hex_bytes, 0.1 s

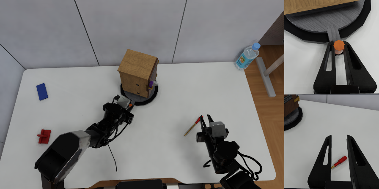R 236 699 225, -9 25 96, 99 -10 12, 24. L -62 844 333, 46 54 70, 84 -1 -54, 15. Camera 879, -1 91 42, 100 1 0

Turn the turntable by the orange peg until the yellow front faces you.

800800800800800800BF6800800800800800800FFF
